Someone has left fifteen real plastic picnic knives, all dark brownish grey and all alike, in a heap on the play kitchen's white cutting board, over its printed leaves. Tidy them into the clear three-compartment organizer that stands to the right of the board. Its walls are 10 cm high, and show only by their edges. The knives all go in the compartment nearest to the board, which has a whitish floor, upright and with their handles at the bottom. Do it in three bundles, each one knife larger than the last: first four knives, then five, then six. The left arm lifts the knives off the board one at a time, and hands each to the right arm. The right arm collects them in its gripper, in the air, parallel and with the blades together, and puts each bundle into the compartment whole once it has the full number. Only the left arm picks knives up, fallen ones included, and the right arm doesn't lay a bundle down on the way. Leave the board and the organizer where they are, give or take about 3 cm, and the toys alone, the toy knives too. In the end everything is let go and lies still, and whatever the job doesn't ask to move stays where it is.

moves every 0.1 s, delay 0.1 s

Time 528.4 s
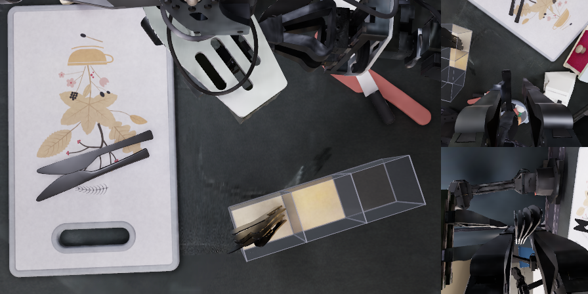C584 R511621287401500512500600500014 L498616277500600500442500582020

L473502506500522500500
L474504506500522500500
L474507505500521501500
L475511504500521501500
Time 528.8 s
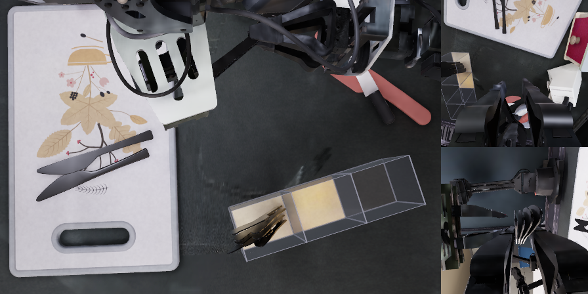C584 R511621287401500512500600500014 L489617278500600501468499595020

L476514502500521500500
L478516499500521500500
L479518497500522501500
L481520494500522501500
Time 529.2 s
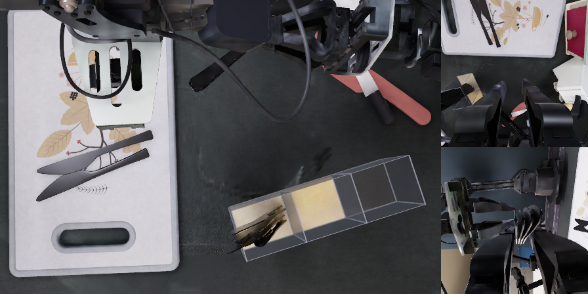C584 R511621287401500512500600500014 L482621279501600501495499600020

L482521491499523501500
L483522490499523501500
L483522490500523501500
L484522489500523501500
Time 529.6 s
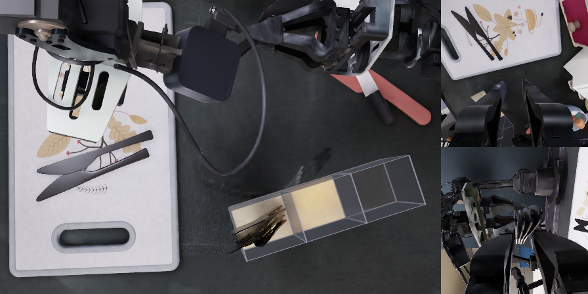C584 R511621287401500512500600500014 L477627277501600501524498597020

L483523489499523501500
L483523489499523501500
L483523490500522501500
L483523489500522501500
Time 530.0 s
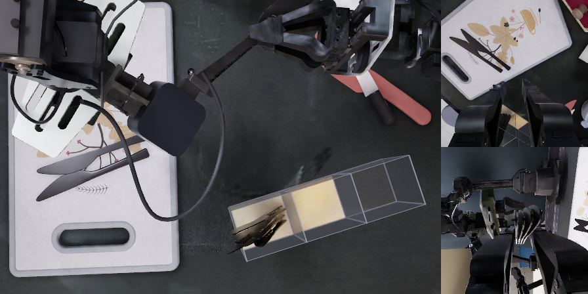C584 R511621287401500512500600500014 L472634274502600501550498586020

L483523489500523502500
L483524489499523502500
L483524490499523502500
L484525490500522501500
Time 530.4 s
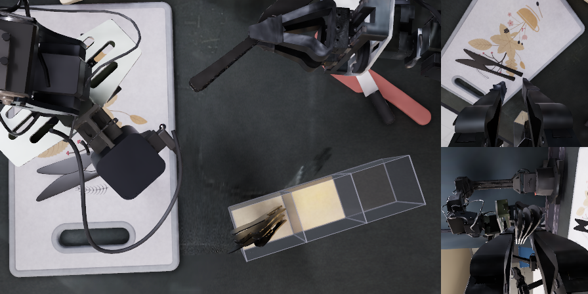C584 R511621287401500512500600500014 L468641271502600501573498568020

L484525489500522501500
L486526489500523502500
L487527490500523502500
L492528490500522503500
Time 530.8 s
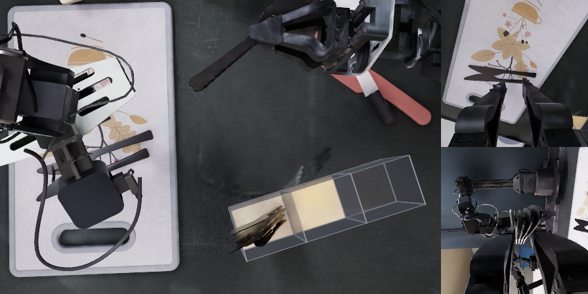C584 R511621287401500512500600500014 L465648268503600501589497545020

L495529491500522503500
L500530492500522503500
L505528493500522503500
L507525494500522503500
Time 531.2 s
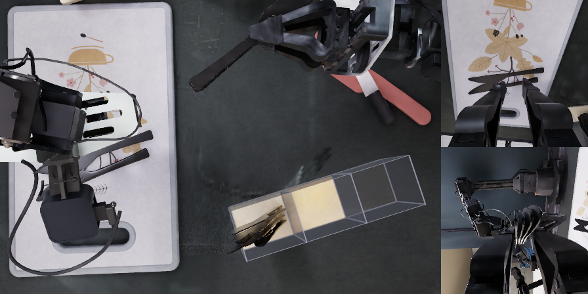C584 R511621287401500512500600500014 L466655266504600501598496517020

L509523495500522503500
L510518495499522502500
L509515495499522502500
L507513496499522502500
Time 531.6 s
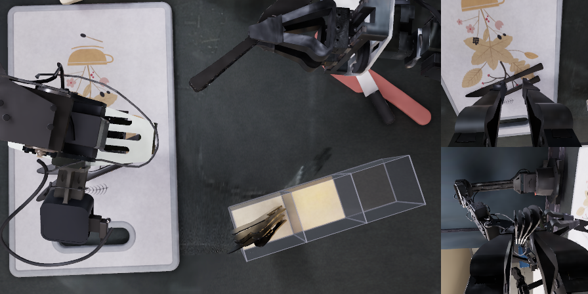C584 R511621287401500512500600500014 L470662265502600501599498488020

L505513497500522502500
L504513498500521501500
L503512498500520501500
L502509498499513502500
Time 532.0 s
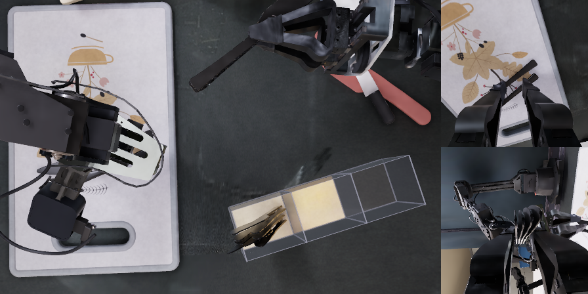C584 R511621287401500512500600500014 L472665265503600501592498461020

L500509498499514502500
L500510498500517502500
L499509498500513502500
L498509499500514502500
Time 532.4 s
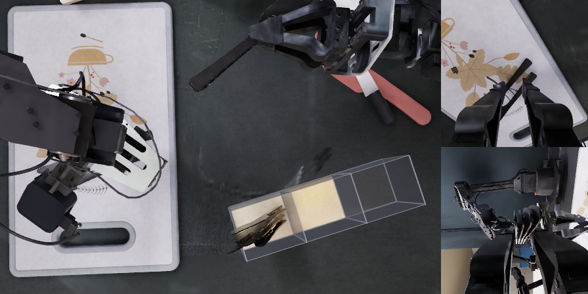C584 R511621287401500512500600500014 L474666265502600501582498443020

L498510499500517502500
L497509499499512502500
L495507499500505502500
L495506499
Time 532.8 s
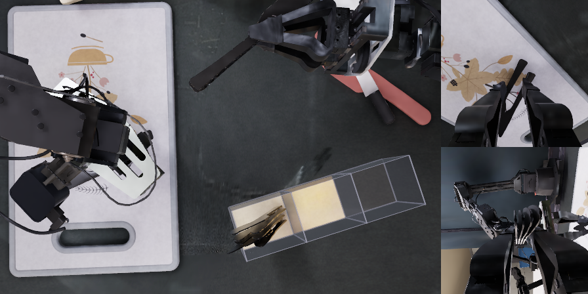C584 R511621287401500512500600500014 L475668264503600500571498430020

L494506500
L494506500
L494506500499499503500
L494506500
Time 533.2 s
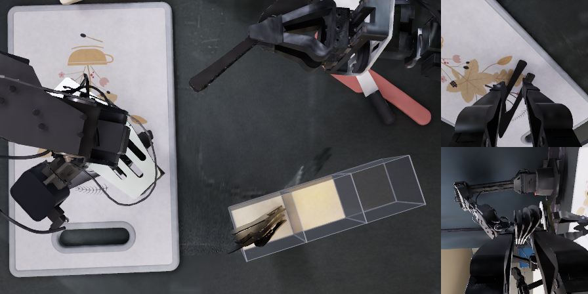C584 R511621287401500512500600500014 L475668264503600500571498430020

L495504500
L496503501
L498501501
L498501500
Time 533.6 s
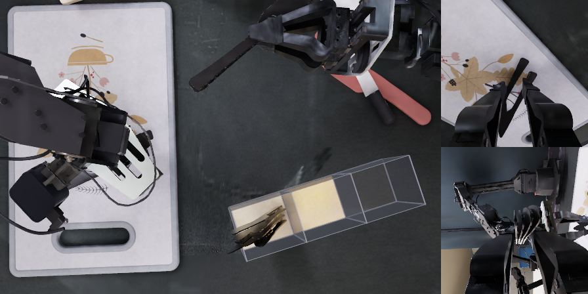C584 R511621287401500512500600500014 L474669264502600500571499430020

hold
hold
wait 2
L500502501500508500500
L500504501500517500500
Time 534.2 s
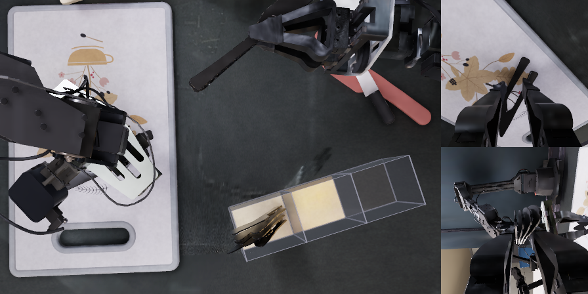C584 R511621287401500512500600500014 L473669264501600500570499429020

L501505501500521500500
L501505500500521500500
L501504500500522500500
L500504501500522500500
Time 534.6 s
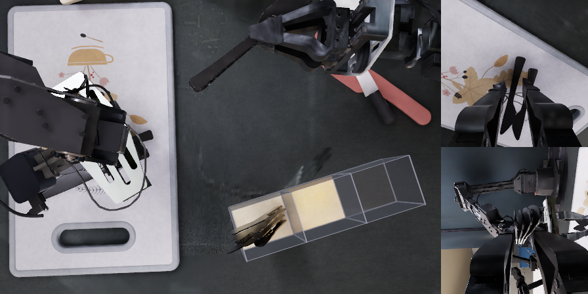C584 R511621287401500512500600500014 L473671264501600499549499413020

L501503501500513499500
L501501501501505499500
hold
hold
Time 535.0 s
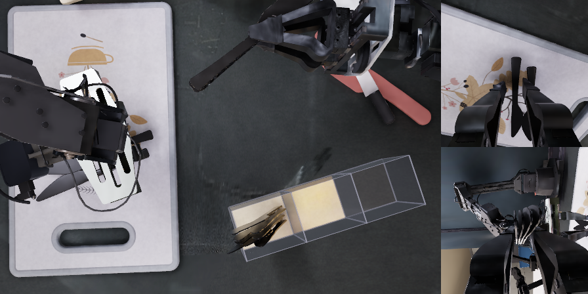C584 R511621287401500512500600500014 L473671264501600499536499407020

hold
hold
L500505499
L501510499
L500509499
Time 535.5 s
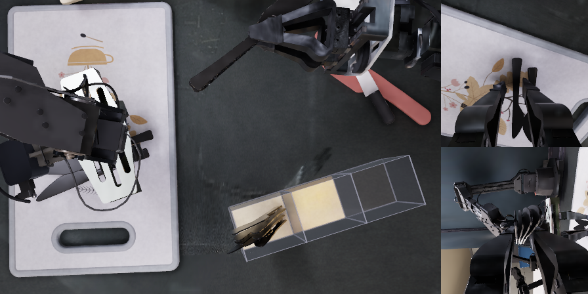C584 R511621287401500512500600500014 L474672264501600500536499407020

L500505500
L500501499500500500487
L499501499500500500487
L500501499500500500494
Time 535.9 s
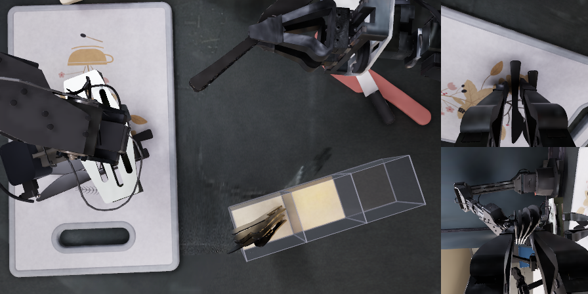C584 R511621287401500512500600500014 L474674264502600500535499407012

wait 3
L499496499
L499491500
L500486500500492500500
L501482500500484500500
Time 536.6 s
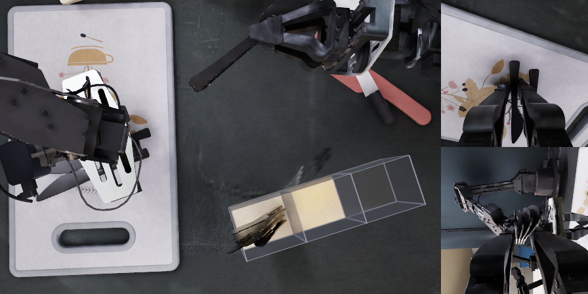C584 R511621287401500512500600500014 L473673265500600500537500407010

L504479500499479498500
L507478500499478497500
L508477501500478497500
L507478502500478497500
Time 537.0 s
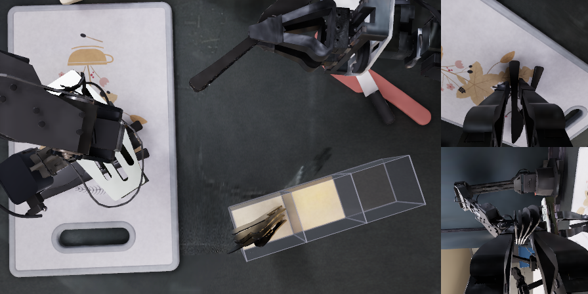C584 R511621287401500512500600500014 L471669265498600501559501419010

L507478503500478497500
L507478505500478497500
L508478506499477497500
L507478507499477496500
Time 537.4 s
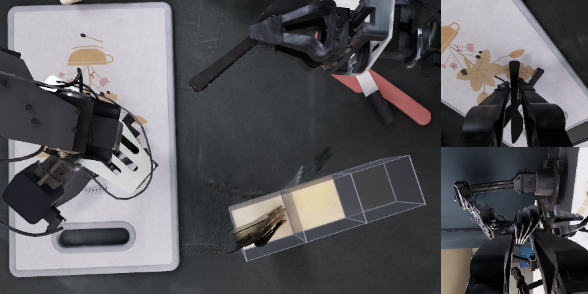C584 R511621287401500512500600500014 L471665266498600501579502439010

L507479509500476496500
L507479508500477497500
L507479509500477497500
L507479510499477497500
